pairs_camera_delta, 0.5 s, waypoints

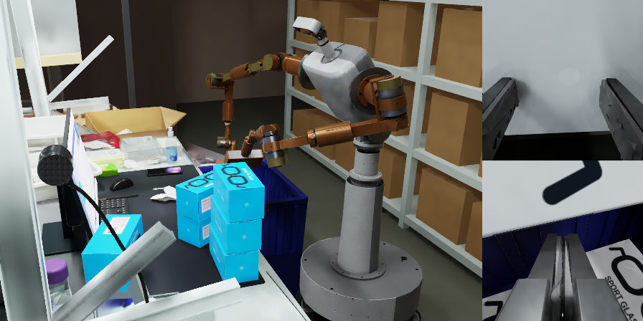R -56 121 2440, -6 74 -67, -100 -3 6, 0. L -10 58 2230, -18 57 80, 97 -5 25, 39. Camera 1279, 0 -94 -34

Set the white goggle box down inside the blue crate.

R: position x=+1 y=+22 z=+17 rotation rx=+0.0 ry=+1.7 rz=-0.5 grip=+1 | L: position x=+0 y=+21 z=+23 rotation rx=-1.2 ry=-1.6 rz=-0.5 grip=+1
